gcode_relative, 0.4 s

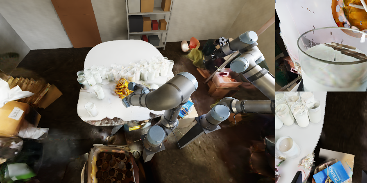R 371 -332 434, 50 2 -87, 1 -100 -2, 88. L 424 102 96, 6 -73 -68, 52 60 -60, 80. Camera -196 467 1023, 58 -19 -79, -31 -95 0

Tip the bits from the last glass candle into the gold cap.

T2 G91 G1 X-12.6 Y8.9 Z9.7 A-8.0 B-11.3 C1.0 S39.5
